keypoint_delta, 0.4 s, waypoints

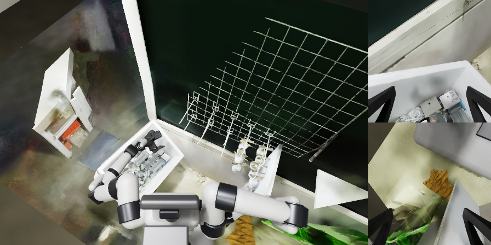R 190 1244 144, 7 91 -40, -36 40 85, 89. L -157 1299 619, 65 64 42, 43 15 -89, 89. Camera 1822, 0 86 50, 100 0 0

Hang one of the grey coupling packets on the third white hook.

R500500500 L513583473473528514408567469
